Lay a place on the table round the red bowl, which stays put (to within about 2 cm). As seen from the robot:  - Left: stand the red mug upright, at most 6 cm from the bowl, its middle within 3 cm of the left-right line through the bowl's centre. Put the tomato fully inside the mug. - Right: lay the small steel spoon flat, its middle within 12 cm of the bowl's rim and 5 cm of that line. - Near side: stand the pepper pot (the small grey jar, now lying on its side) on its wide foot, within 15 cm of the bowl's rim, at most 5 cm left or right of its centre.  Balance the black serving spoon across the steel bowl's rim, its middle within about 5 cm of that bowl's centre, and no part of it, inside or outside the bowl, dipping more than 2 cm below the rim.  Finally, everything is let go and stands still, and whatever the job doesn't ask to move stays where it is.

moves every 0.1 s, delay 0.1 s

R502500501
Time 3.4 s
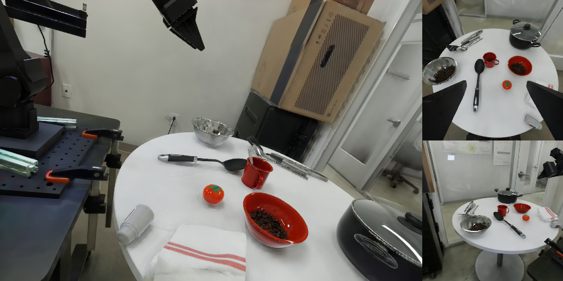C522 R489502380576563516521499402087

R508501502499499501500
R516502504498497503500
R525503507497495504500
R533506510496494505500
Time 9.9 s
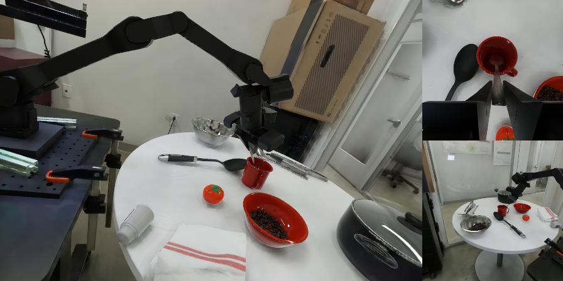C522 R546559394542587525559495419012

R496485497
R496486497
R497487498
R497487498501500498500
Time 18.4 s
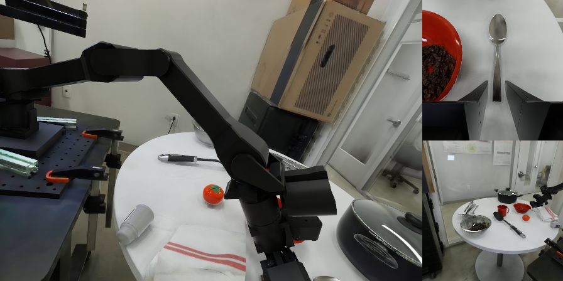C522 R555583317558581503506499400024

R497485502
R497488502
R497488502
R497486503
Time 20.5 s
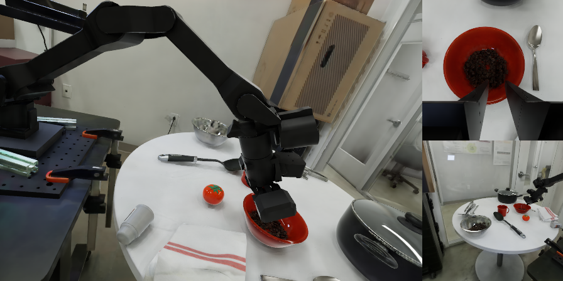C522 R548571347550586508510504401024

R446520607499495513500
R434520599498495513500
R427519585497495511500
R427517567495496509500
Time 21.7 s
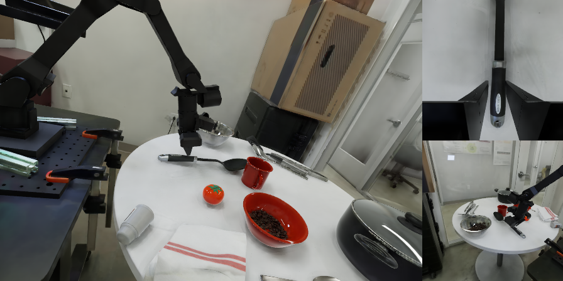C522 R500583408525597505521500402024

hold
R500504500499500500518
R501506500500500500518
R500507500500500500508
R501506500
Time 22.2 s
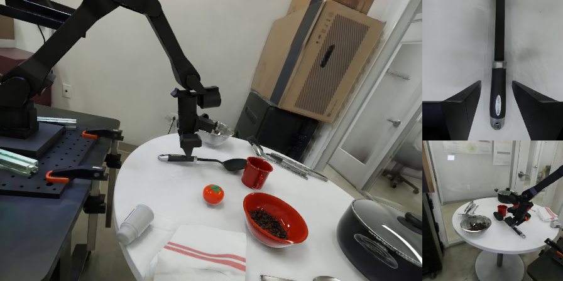C522 R500584407525597505521499402043

R500506500
R500505500
R501505500
R500505500
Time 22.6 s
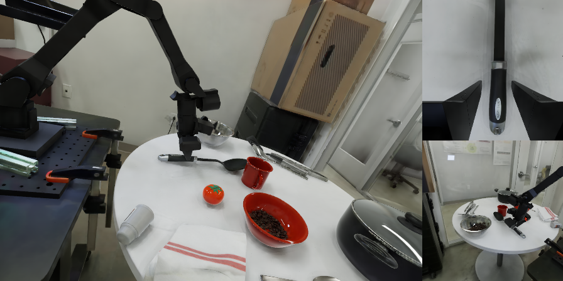C522 R500586407525597505521499402043

R501504500
R500505499
R500506500
R501505501
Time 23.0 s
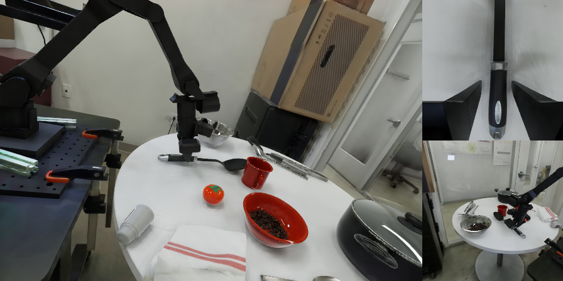C522 R501588407526597505521499402043

R501505500
R500505499
R501504500
R500503501
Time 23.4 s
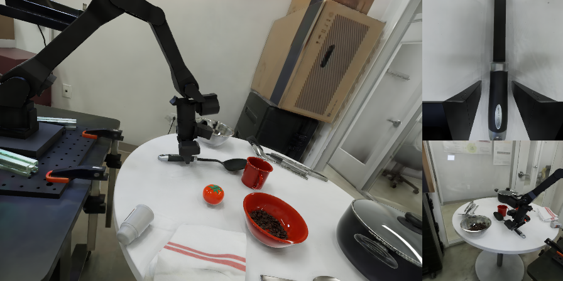C522 R501590407526597505521499402043

hold
hold
hold
R500500500500500500460
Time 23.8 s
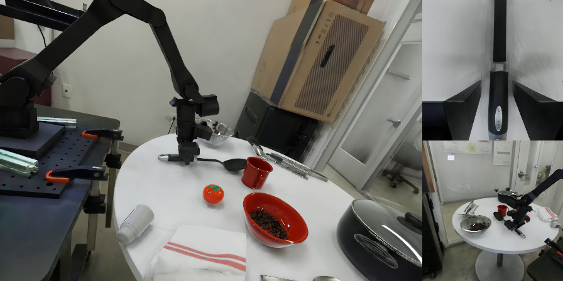C522 R501590407525597505521499402043

R501500500500500500460
R500500500500500500472
R500499500500500500478
R500500500500500501478
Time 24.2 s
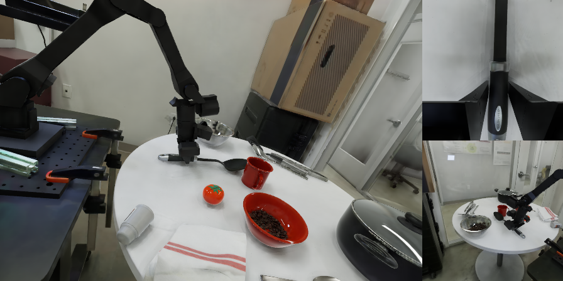C522 R501590407525597505521499402023

R501500500500500500478
R500494501
R499488501
R500489502
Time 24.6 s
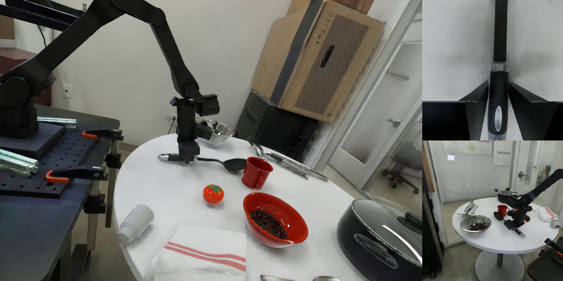C522 R501589407525597505521499402023

R502489502
R501488503
R502484504
R501484505
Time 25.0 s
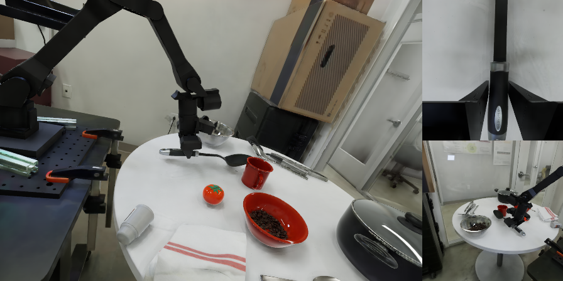C522 R501585408525597505521500402023

R501484504
R501487503
R501487503
R501486504
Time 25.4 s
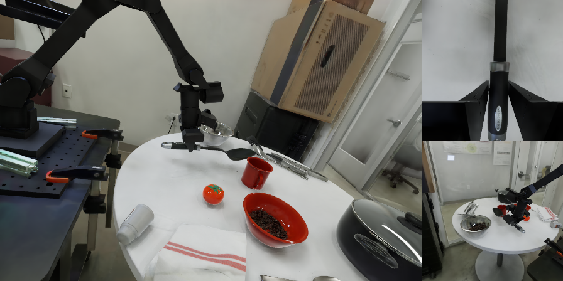C522 R501579410525597505521500402023

R501484504
R501484504
R501484504
R501488503
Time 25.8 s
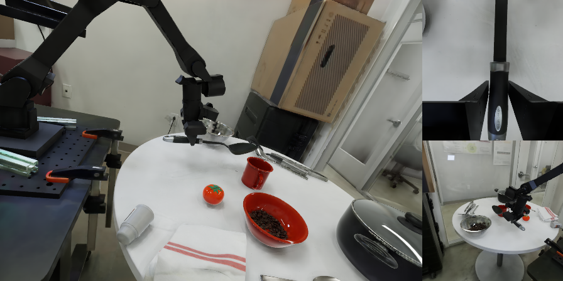C522 R501574411525597505521500402023

R501487504
R501486504
R501490503
R501495501
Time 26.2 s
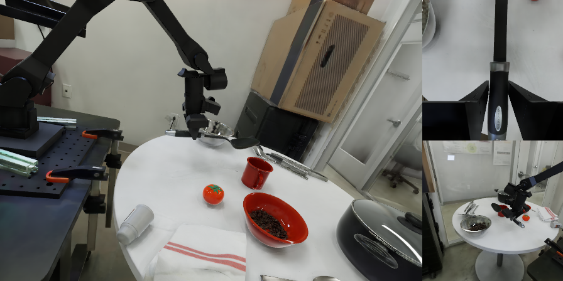C522 R501569413525597505521500402023

hold
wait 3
R502499504500499500490
R505498513500495500490
R509497526500491500490
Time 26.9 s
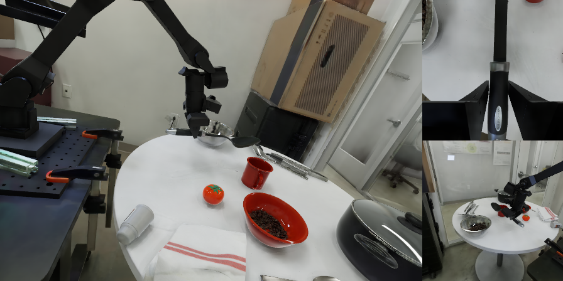C522 R502568414525597505522500402023

R511497538500487499490
R512497547501484499490
R509499552501482499490
R505500555501482499490
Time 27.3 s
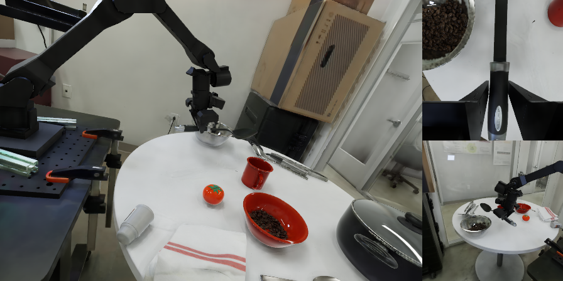C522 R506568429524596510540499408023

R501501553501482499490
R499501549501483498490
R496501542501485498490
R496502531500489499490
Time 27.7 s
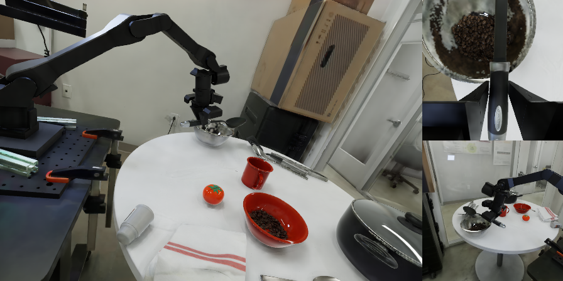C522 R506569450522596517561500421023

R497501518500493500490
R499501507
R500501502
hold
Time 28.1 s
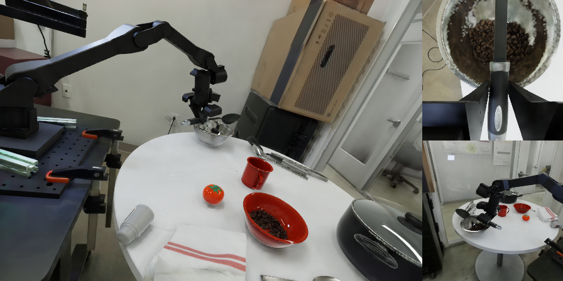C522 R505569456521596519567500426023

hold
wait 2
R500502500
R500504500
R500505500
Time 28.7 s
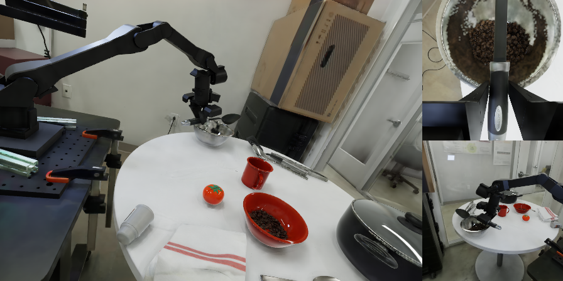C522 R505570456521596519567500426023

R500505500
R501504500
R501504500
R501504500
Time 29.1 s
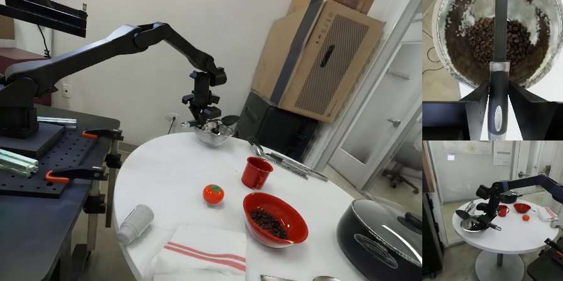C522 R505572456521596519567500426023

R500503500
hold
hold
hold
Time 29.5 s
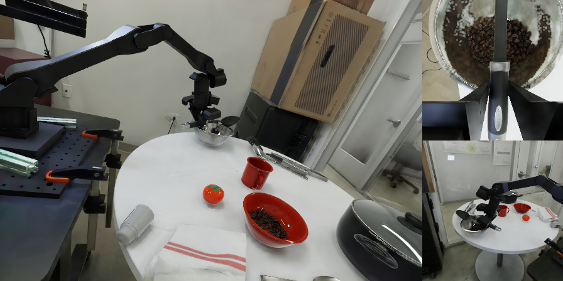C522 R505573456521596519567500426023

hold
R500500500500500500520
R500499500500500500520
R498496500500500500519
R499491499
R499487499
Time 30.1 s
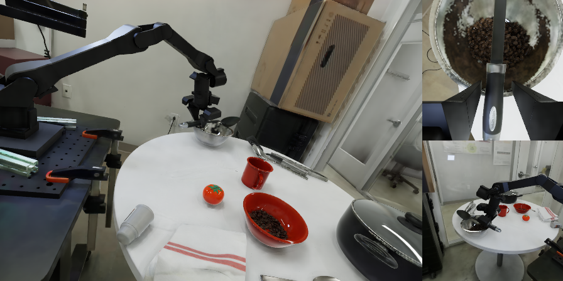C522 R505572456521596519567500426043

R499485499
R499484499
R500488499
R500490499
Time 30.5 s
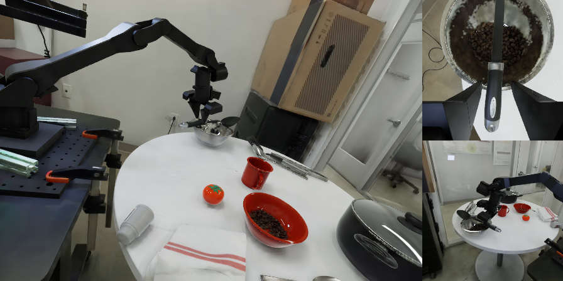C522 R505566456521596519567500426042

R501490498
R500493499
R501496499
hold
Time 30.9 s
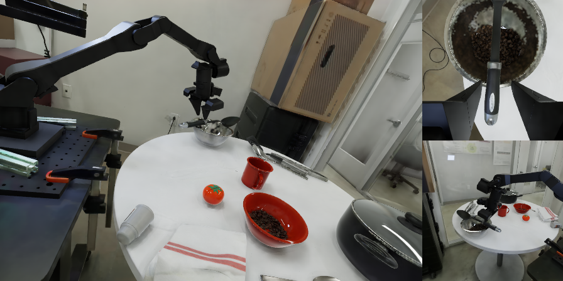C522 R505563455522596519567500426042

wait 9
R506502497501501499500
R525504488503506496500
R548505476505511492500
R567505461507516489500
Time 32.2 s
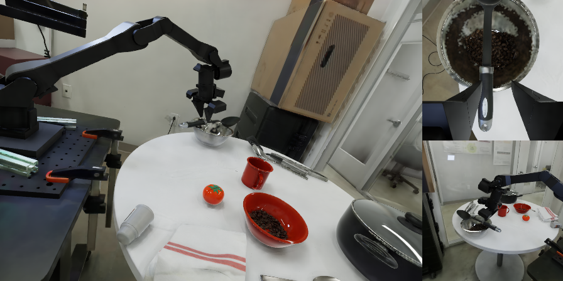C522 R511564452526594521564500423042

R576505448508519487500
R577505437508520486500
R572502432508520485500
R561500434506518486500
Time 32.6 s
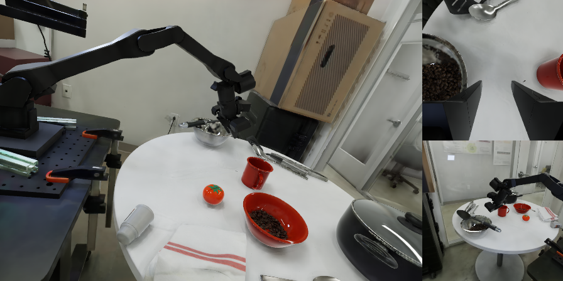C522 R540566431548585521542499409042

R545499444504515489500
R526499465503509493500
R510500486501503497500
R501501499
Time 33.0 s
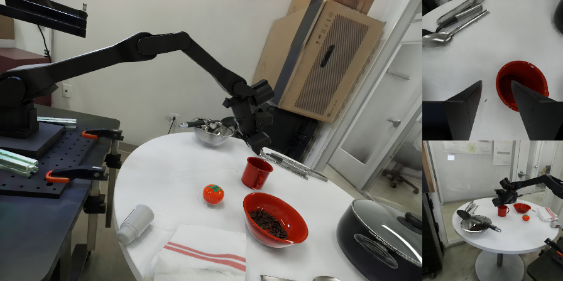C522 R557566412562577515524499403042

R499499502
hold
hold
hold
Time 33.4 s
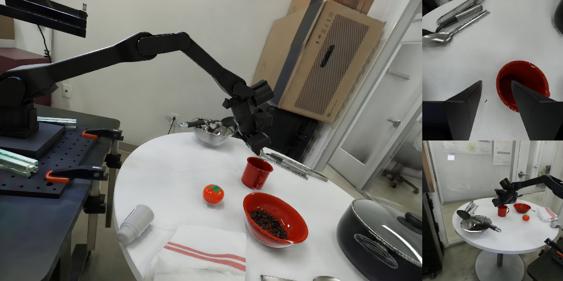C522 R556567412562577515525499403042

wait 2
R502503500501501500490
R502508501501500500490
R502507499
R501507500
R502506500
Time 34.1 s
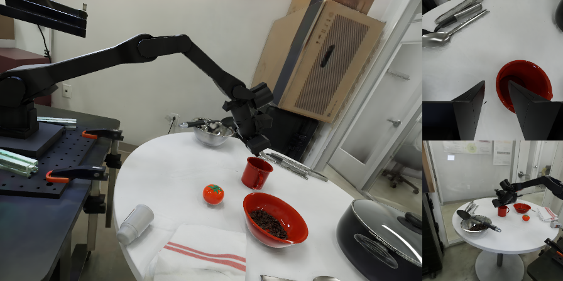C522 R557568412562577516524500403033

R502507500
R502506500
R502505501
R502505500
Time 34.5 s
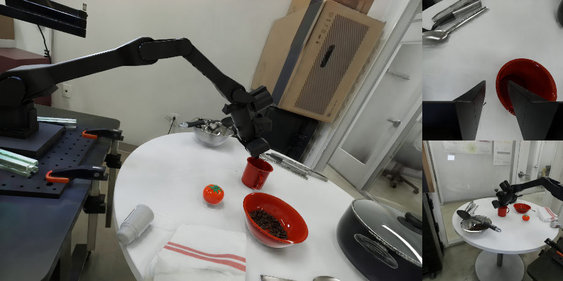C522 R558571412562577516524500403031

R501505500
R501504500
R501505499
R501504500
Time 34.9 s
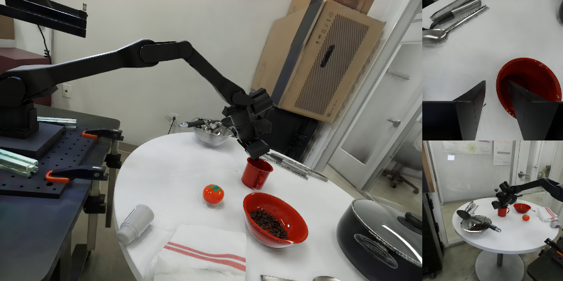C522 R558573412562577516524500403031

R502503501
R502505500
R502504500
R501505500
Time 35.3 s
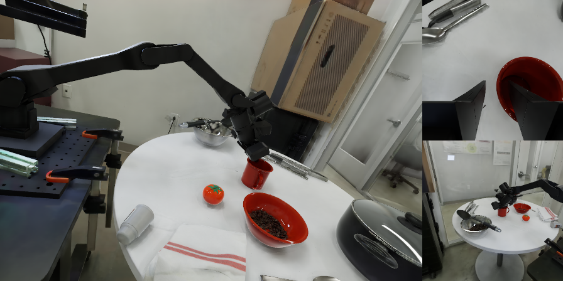C522 R559574412562577516524500403031

R502503500
R501502500
hold
hold
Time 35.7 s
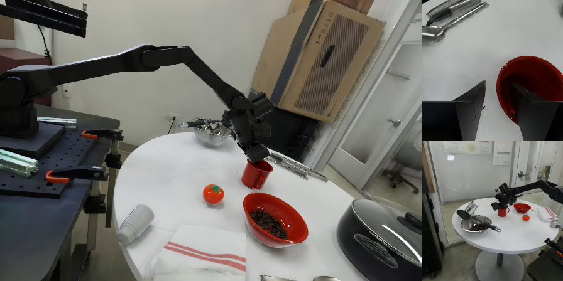C522 R559576412562577516524500403031

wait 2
R500500500500500500469
R500500500500500500469
R500499501500500500483
hold
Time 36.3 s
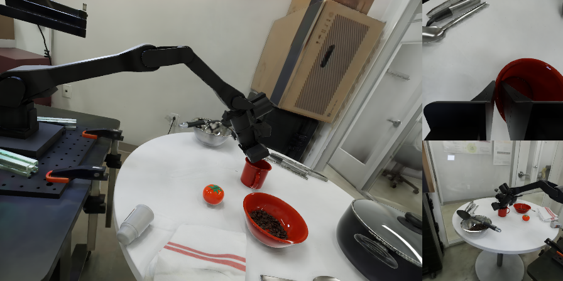C522 R559576412562577516524500403005

hold
hold
R500495500
R500491499
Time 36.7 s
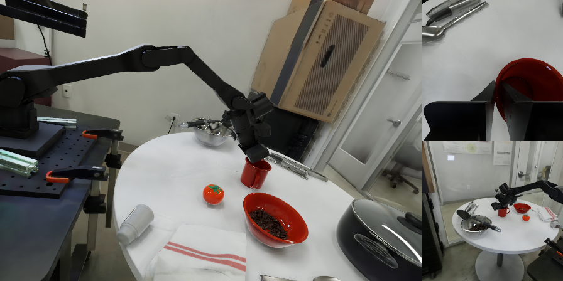C522 R559576412562577516524500403005

R500491500
R501495500
hold
hold
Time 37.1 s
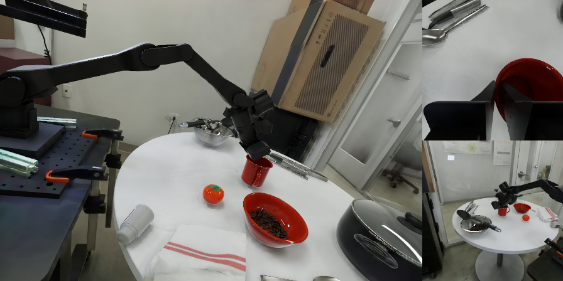C522 R559573412562577516524500403005

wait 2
R499499495500502500496
R495498485500507500496
R489499471500514501496
R485500463500518501496
R484499465500517500496
